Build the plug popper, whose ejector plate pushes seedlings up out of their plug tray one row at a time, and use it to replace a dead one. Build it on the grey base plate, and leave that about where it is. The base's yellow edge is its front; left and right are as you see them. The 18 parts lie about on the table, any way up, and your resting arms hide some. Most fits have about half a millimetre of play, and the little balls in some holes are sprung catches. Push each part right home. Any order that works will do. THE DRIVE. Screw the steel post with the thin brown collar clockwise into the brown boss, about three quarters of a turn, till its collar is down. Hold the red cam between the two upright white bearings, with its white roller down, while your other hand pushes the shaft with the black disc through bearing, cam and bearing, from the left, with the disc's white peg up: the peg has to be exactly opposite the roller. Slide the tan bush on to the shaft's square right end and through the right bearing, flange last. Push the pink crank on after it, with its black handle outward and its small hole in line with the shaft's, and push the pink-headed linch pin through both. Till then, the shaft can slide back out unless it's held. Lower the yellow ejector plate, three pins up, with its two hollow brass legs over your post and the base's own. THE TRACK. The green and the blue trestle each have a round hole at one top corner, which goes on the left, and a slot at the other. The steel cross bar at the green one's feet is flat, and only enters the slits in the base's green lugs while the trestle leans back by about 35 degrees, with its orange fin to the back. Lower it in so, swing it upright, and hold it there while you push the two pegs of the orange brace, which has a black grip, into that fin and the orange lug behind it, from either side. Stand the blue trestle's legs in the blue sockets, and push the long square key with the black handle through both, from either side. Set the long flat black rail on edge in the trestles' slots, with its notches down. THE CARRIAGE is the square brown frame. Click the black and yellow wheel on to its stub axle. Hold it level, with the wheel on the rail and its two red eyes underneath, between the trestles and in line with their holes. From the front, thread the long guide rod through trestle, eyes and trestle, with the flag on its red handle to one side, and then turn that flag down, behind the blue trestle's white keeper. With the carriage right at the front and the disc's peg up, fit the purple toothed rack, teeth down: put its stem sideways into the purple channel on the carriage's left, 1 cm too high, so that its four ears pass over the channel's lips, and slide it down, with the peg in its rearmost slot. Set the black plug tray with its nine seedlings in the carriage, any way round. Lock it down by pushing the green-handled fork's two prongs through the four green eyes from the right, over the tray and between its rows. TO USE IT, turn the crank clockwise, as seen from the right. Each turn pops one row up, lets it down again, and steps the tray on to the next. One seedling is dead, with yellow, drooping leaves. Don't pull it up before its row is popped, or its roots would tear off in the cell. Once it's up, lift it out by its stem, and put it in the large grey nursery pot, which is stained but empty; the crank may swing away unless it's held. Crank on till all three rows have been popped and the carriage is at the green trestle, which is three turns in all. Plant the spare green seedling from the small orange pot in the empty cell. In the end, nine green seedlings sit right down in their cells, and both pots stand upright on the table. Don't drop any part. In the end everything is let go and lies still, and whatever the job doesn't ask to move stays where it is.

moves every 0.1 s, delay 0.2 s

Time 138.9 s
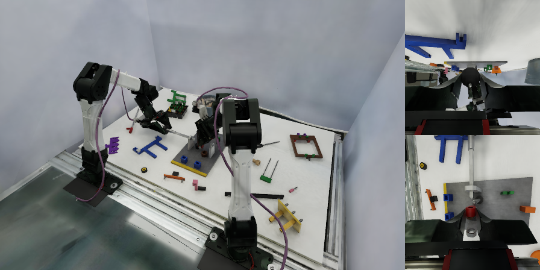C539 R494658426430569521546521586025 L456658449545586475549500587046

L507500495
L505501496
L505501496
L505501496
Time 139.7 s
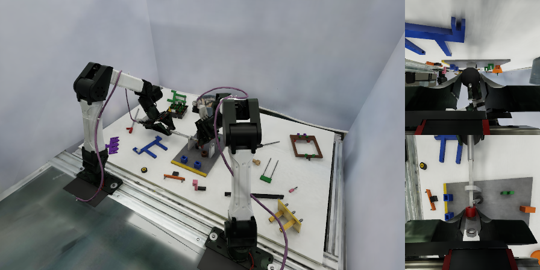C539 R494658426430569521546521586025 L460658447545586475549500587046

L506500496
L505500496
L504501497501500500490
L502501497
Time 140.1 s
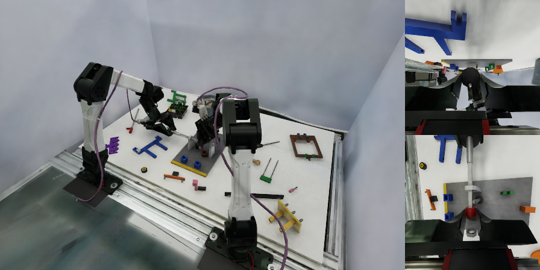C539 R494658426430569521547521586025 L461658445544586474549501587046

L501501498
hold
hold
hold
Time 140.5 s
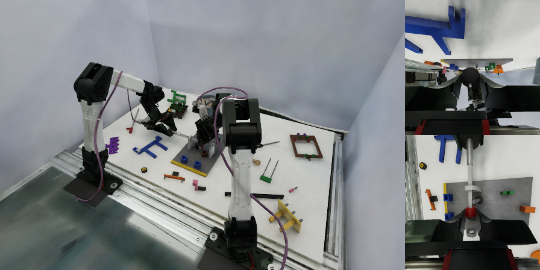C539 R494658426430569521547521586025 L462658445545586475549500587046

hold
L503500498
L506500498500499501490
L507501498
L508501498
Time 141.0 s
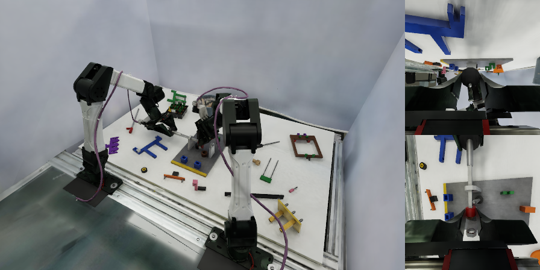C539 R494658426430569521547521586025 L463658445545586475549500587046

L507501498
L507501498
L507501498
L506501497501501501490
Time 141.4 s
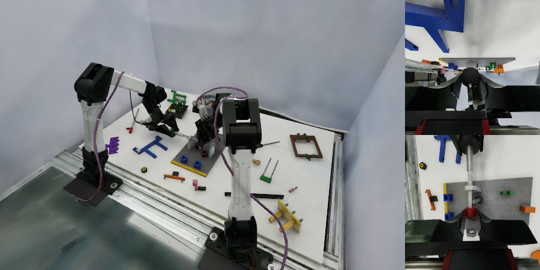C539 R494658426430569521547521586025 L465658443545586474549501587046

L504501498
L502501499
hold
hold
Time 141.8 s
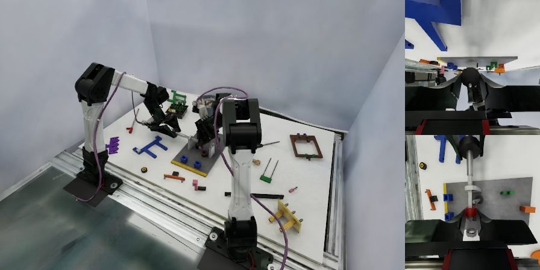C539 R494658426430569521547521586025 L467658442545586475549500587046

L499501501
L499501501
L499501501
L499501501
L499501502
hold
hold
L499501502
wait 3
R500500500501500500520
R500500500500500500520
R500500500500500500519
hold
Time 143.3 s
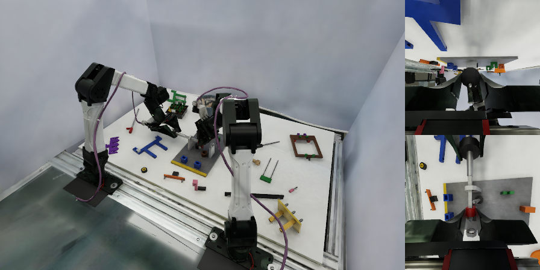C539 R494658426430569521547521586034 L467658442544586475549500587046

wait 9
R506495494499499500500
R513490487497499501500
R517480484495500502500
R519470484494503504500
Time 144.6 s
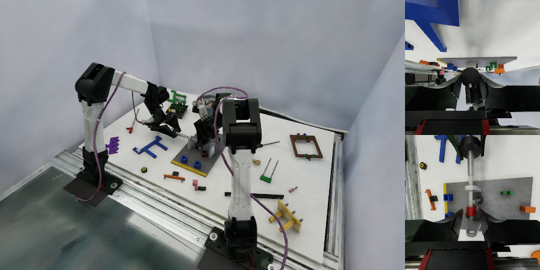C539 R494658425430569520546522586044 L467658443544587476549499587046

R524454490495508505500
R525442493496513507500
R529443488494517508500
R531448482492521510500
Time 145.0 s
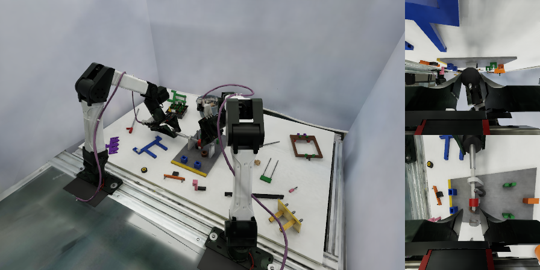C539 R499653423429568518548529583044 L467658443544587476549499587046

R533461476489522511500
R532471475488523512500
R530483472487523513500
R528489472487523513500
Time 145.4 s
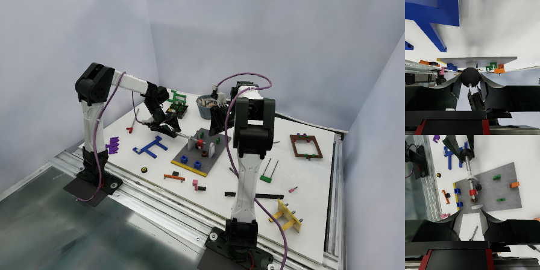C539 R509638421428563529560535572044 L467658443544587476549499587046

R526492473488523513500
R525492476491522513500
R524495477492522514500
R523498477492522514500
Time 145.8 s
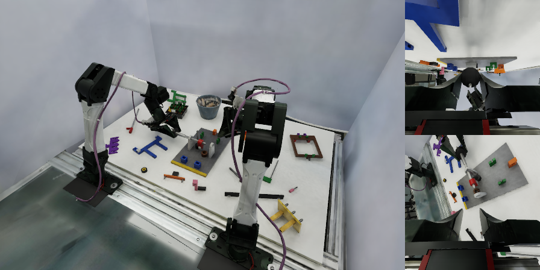C539 R518636413429559537569551552044 L467658443544587476549499587046

R522503478493522514500
R521507478494522514500
R520512478495522514500
R520516480497521514500
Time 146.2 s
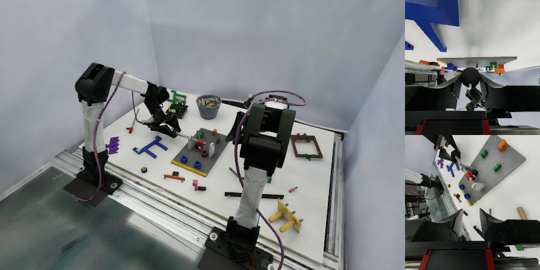C539 R525637406431554548571563531044 L467658443544587476549499587046

R514517481497517511500
R508516483497513509500
R503513485498509506500
R501510487498507505500
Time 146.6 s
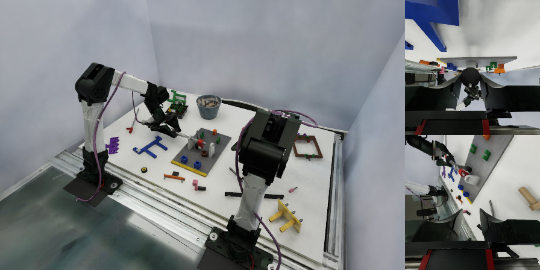C539 R531644398435549557566574512044 L467658443544586476549499587046

R502508488499506504500
R502507490499505503500
R501506490499504503500
R501506490499504503500
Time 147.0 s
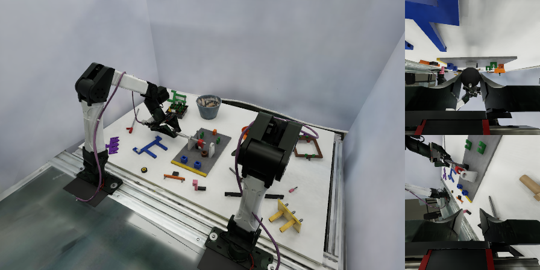C539 R531648395436548560563577506044 L467658443544586476549499587046

R501505490498504503500
R501504491499503502500
R502500495499503500500
R502499497499502499500
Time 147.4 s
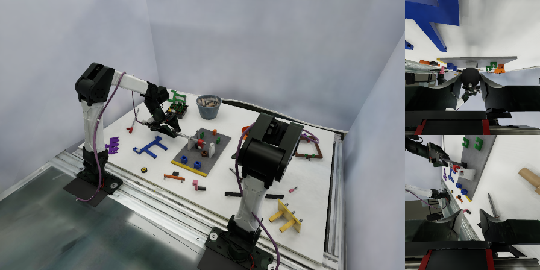C539 R531650393436548560561579503044 L467658443544586475549500587046

R502498497
R502499497
R502499497
R502499497
R502499497
R502499497
R502499497
R502500497
R502502497
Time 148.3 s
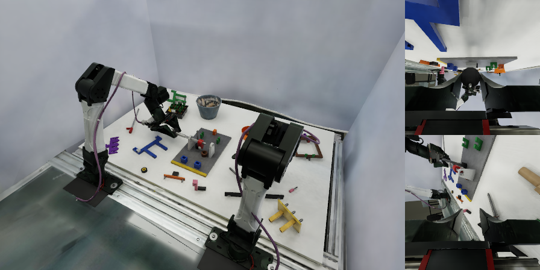C539 R531649393437548561562579503044 L467658443544586475549500587046

R501504497
R501504497
R501504497
R501504497
R501504497
R501504497
R500504498
R500504498
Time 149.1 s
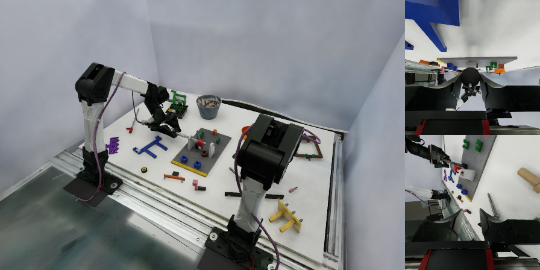C539 R532648393437548562562579502044 L467658443544586475549500587046

R500503498 L505500499499499499490
R499503498 L509499497499498498490
R499503498 L512499496
R499503499 L514499494
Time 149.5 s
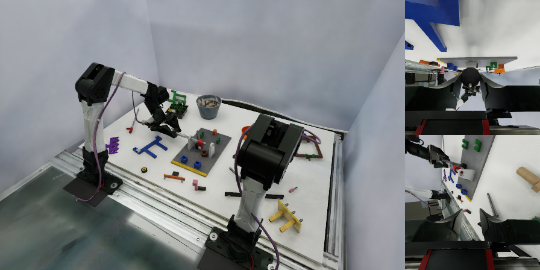C539 R532649393437548561562578502044 L467658442544586475549500587046

R499503499 L512500494
R499503499 L511500495
R499503499 L508501496
R499503499 L507501497
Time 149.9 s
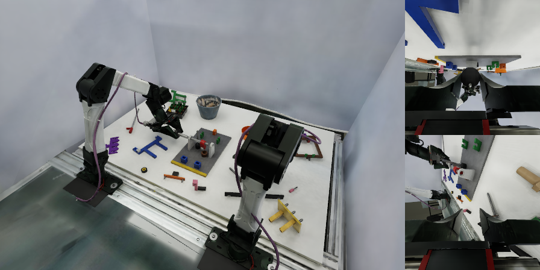C539 R532649393438548561562579501044 L470658440544586474549501587046

R499502499 L506501497
L506501497
L507501496
L507502496
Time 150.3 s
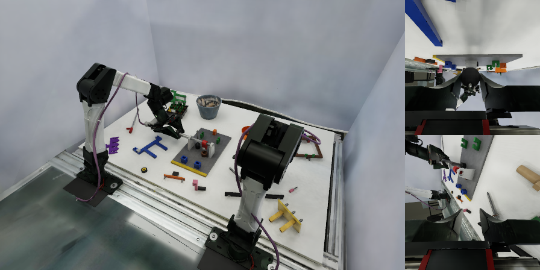C539 R532649392438549561562579501044 L472658440545586474549501587046

L507502496
L507501496
L508501495500501499490
L508501495
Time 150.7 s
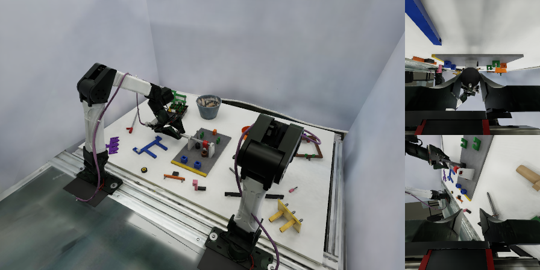C539 R532649392438549561562579500044 L472658439544586474548501588046

L508500496
L506500497
L505500498
L504499499
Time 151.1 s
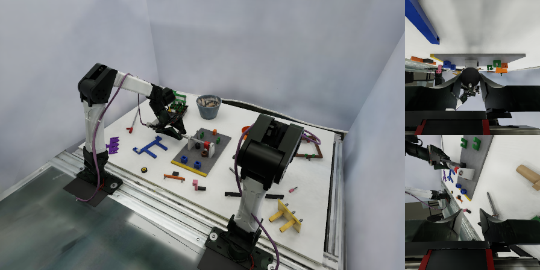C539 R532649392438549561562579500044 L474658439544586474549501587046

L504499499
L504500498
L504499499
L504499499
L504500498
L504499499
L504499499
L504500498
L504500499
L504499499
L504499498
L507499497
L510499497500499499490
L513499495
L514500495
L514499495
L514499495
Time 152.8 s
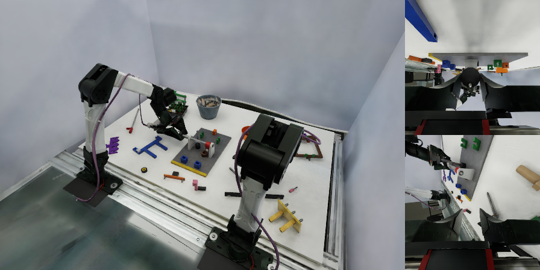C539 R532649392438549561562578500044 L476658437545586474548501587046

L514499495
L514499495
L513499495
L513499495
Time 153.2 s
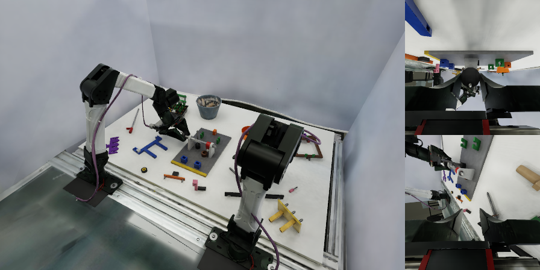C539 R532649392438549561562578500044 L479658436545586474548501588046

L510499496
L510500496
L510500495501501499490
L509500495
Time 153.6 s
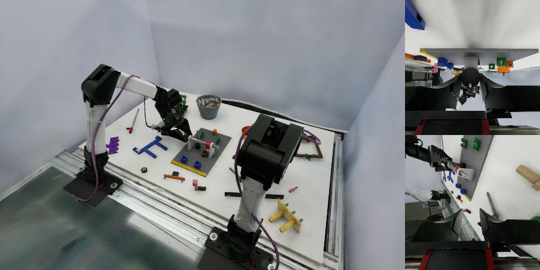C539 R532649392438549561562578500044 L481658434545586474548502588046

L507500496
L505500497
L504500498
L503500498
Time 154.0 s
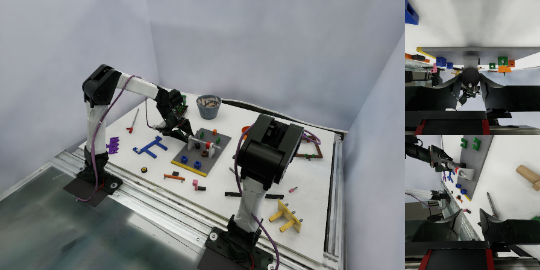C539 R532649392438549561562578500044 L483658434545585474548501588046

L503500498
L503500498
L503500498
L503500498
L503500498
L502500498
L501500498
L501500498
L501500498
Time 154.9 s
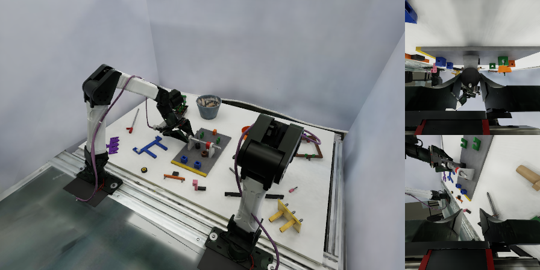C539 R532649392438549561562578500044 L483658433545585474548501588046

L501500498
L501500498
L501500498
L501500498
L501500498
L501500498
hold
R506503500504495494509
R513506501508491488509
R520508502512486483507
R527509505514484480500
R531509507515483478500
R531509506515482478500
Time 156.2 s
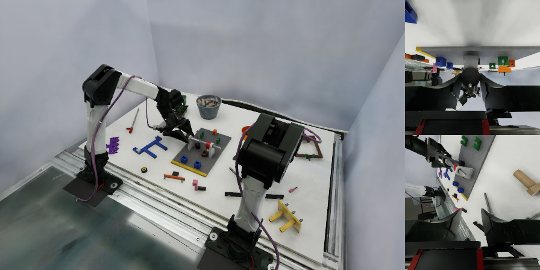C539 R534651392438550560568572511053 L483658433545586474548501588046

R530507506516481479500
R531507506516481479500
R531507505516481480500
R531507505516480480500
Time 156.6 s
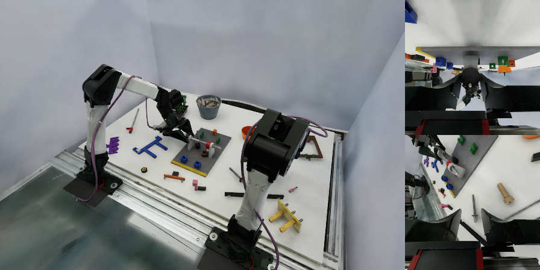C539 R543653395439554558578554532053 L483658433545586474548501588046

R529506505515480481500
R528505504515480482500
R526505503514481483500
R526504503514481484500
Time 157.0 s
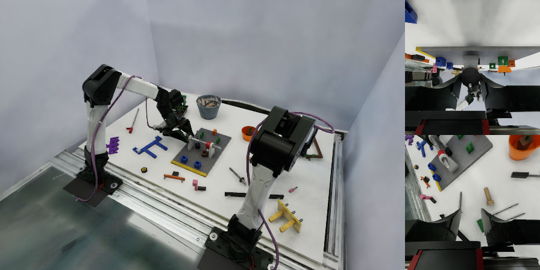C539 R552655397440557557579532552053 L483658433545586474548501588046

R527504505513483485500
R528504507512485486500
R524506510510489489500
R519508513509492490500
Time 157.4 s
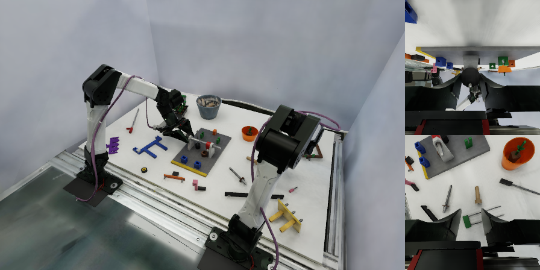C539 R560656400441559555573510568053 L483658433545586474548501588046

R512507510505495494500
R504509506502496497500
R499510503500497500500
R495512501498498501500
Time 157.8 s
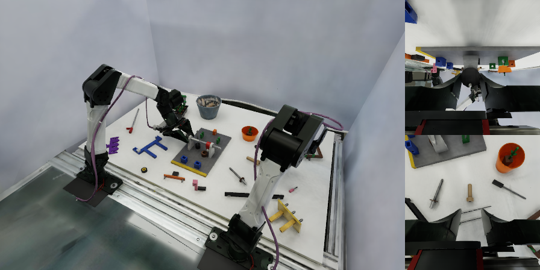C539 R564658402442559556568499573053 L483658433545586474548501588046

R494512499498498502500
R491513498497498503500
R489513497496498504500
R490508499498499504500
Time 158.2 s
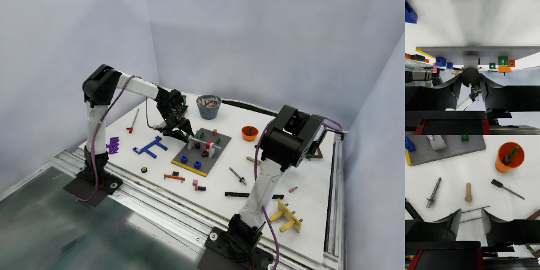C539 R565659402442560556568497573053 L483658433545586474548501588046

R492503500499499504500
R493502500500499504500
R494501500500499504500
R494501500500499504500
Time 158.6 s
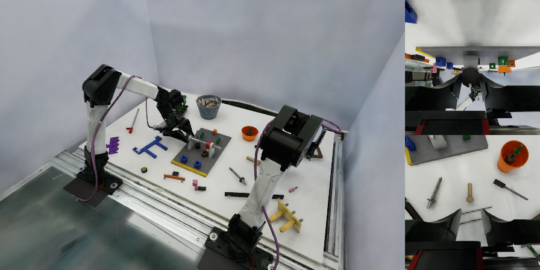C539 R564660402442560555567498574053 L483658433545586474548501588046

R494501500500499504500
R494501500499499504500
R494501500499499504500
R494501500499499504500
R494501500499499504500
R494501500499499504500
R494500501500499503500
R496498502
R497497503
R498497502
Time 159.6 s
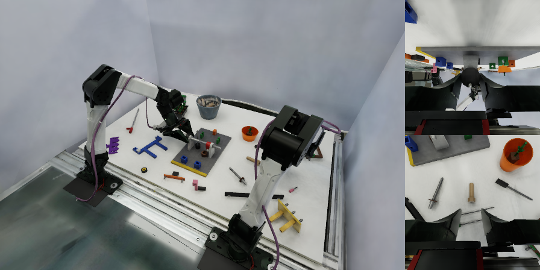C539 R563661402440559554567501574053 L483658433545586474548501588046

R499497502
R499497502
R499497502
R499497502
R499497502
R499497502
R499498501
R500498501
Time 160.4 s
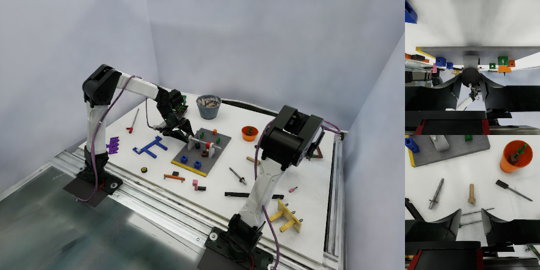C539 R562661402439558554567501574053 L483658433545586474548501588046

R501498501
hold
hold
hold
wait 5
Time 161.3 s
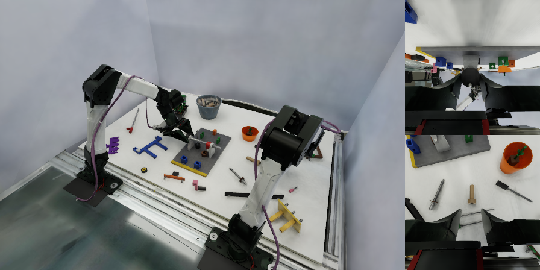C539 R562661402439558554567500574053 L483658433545586474548501588046

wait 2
R499506506501501499500
R499511512502502499500
R499512512502502498500
R495517509
R492520504498502502500
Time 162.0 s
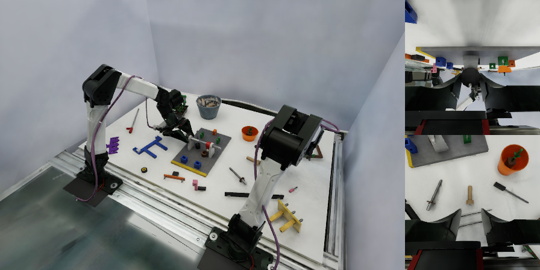C539 R563660404440558555566497575053 L483658433545586474548501588046

R492519501497502502500
R493519502497502502500
R493518501498502502500
R494518500498502502500
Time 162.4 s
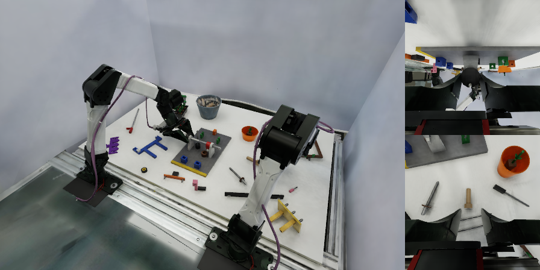C539 R561663407440558556566496575053 L483658433545586474548501588046

R493518499497501502500
R492517498497501503500
R491517497496501503500
R492515496496501503500
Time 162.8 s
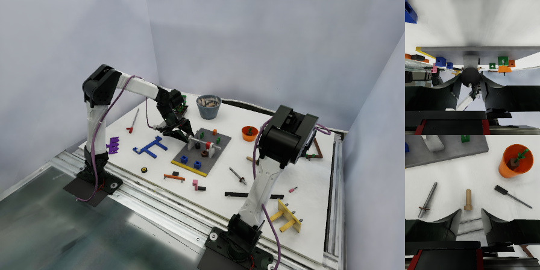C539 R560665408440558556566496575053 L483658433545586474548501588046

R494513496497501503500
R496511496497501502500
R497510496497502502500
R497510496497502502500
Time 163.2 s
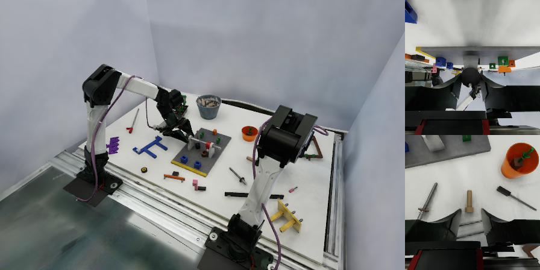C539 R558667408440558555566498575053 L483658433545586474548501588046

R496510496497502502500
R496510496497501502500
R496510495497501502500
R496510495497501502500
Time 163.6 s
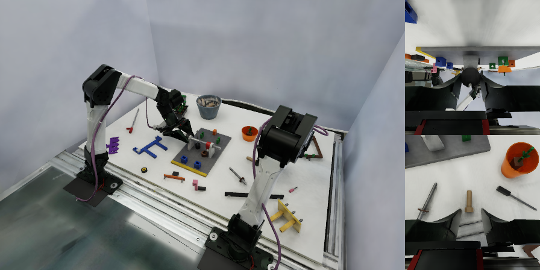C539 R559667408440558555566498575053 L483658433545586474548501588046

R496510496498501502500
R496510496
R496510496498501502500
R496510495497501502500
R496510495497501502500
R497509496497501502500
R497507497
R497506497
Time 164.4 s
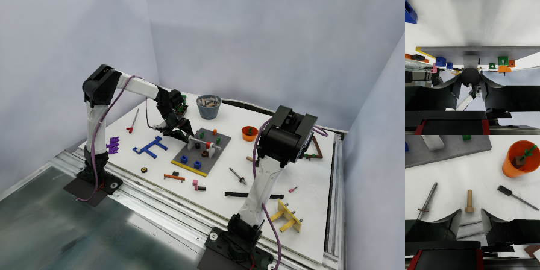C539 R558668407439558555566498575053 L483658433545586474548501588046

R497506497
R498506497
R498506497
R497506497
R497506497
R497506497
R498506497
R497506497
R498505497
R498505498
R498504498
R499504498
R499504498
R498504498
R498504498
R498504498
R499504498
R499504498
R499504498
R499504498
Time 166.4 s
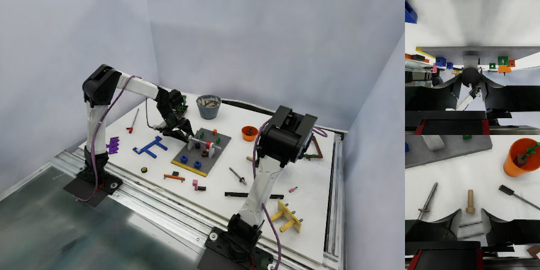C539 R558668407439558555567500574053 L483658433545586474548501588046

R499504498
R499503499
R499503499
R500503499
R499503499
R500503499
R500503499
R499503499
R500503499
R500502499
R500502499
R499503499
R500503499
R500503499
R499503499
R499502499
R500502499
R500502499
R500502498
R500502498
R500502498
R500502499
R500502499
R500502499
R500502498
R500502499500500500460
R500502499500500500460
R500502499500500500460
R500502499500500500477
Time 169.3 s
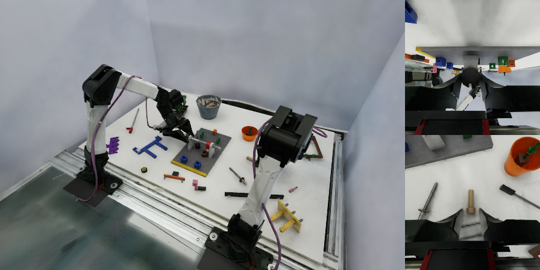C539 R558669407439558554567500574033 L483658433545586474548501588046

R500502499500500500477
R500502499500500500477
hold
R501502499
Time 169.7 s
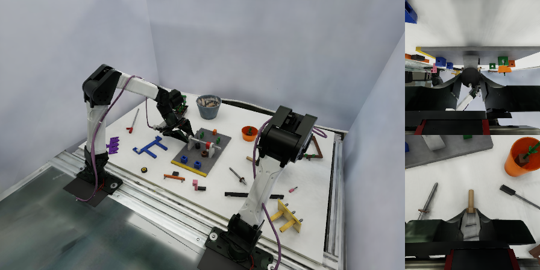C539 R557669407439557555567500574023 L483658433545586474548501588046

R501502499
R501502498
R501502499
R501502499
R501502499
R501502499
R501502498
R501502499
R501501499
R501502499
R501502499
R503485504504499496490
R505468510509498493490
R501461512516496490490
R497455514522494486490
R490456514527492484490
R485462513528490483490
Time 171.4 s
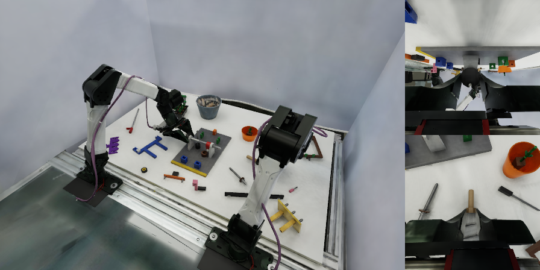C539 R557666408440557556566496575023 L483658433545586474548501588046

R483470512529490484490
R484474511529489484490
R484475509530490484490
R483474509531489483490
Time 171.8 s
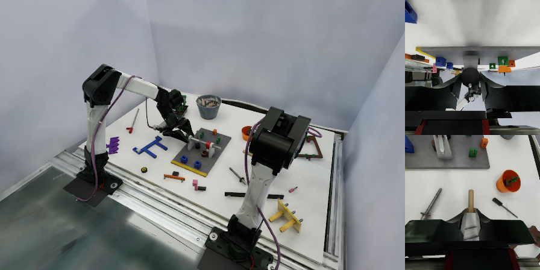C539 R552660408442552562558474577023 L483658433545586474548501588046

R481474506531490483490
R480473505531489483490
R481475502529491485490
R482476501526492486490
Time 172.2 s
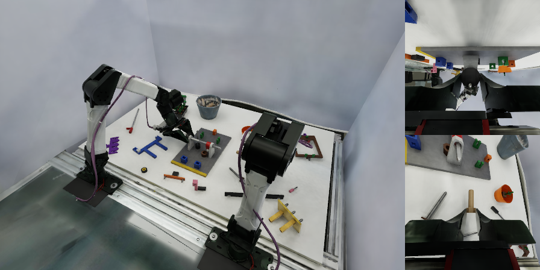C539 R545660406441546567548453574023 L483658433545586474548501588046

R489477503521495489490
R491479506516497491490
R492481508513499492490
R493484507510500494490
